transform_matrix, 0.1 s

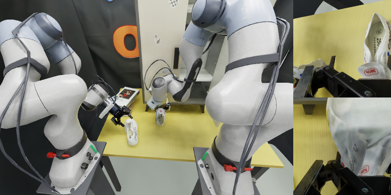R 443 -54 130, 36 -4 -93, 0 -100 4, 69. L 323 168 119, -31 -72 -62, -23 69 -68, 88. Camera -295 -56 815, 79 11 -60, 10 -99 -5
right matrix: 0.931 0.000 0.364 0.443 0.015 -0.999 -0.040 -0.054 0.364 0.042 -0.931 0.130; gripper: 0.069
left matrix: -0.922 -0.229 -0.311 0.323 0.069 0.693 -0.718 0.168 0.380 -0.683 -0.623 0.119; gripper: 0.088

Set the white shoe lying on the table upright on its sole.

right matrix: 0.932 -0.003 0.363 0.443 0.012 -0.999 -0.040 -0.054 0.363 0.041 -0.931 0.130; gripper: 0.035
left matrix: -0.923 -0.229 -0.310 0.322 0.069 0.693 -0.717 0.168 0.379 -0.683 -0.624 0.119
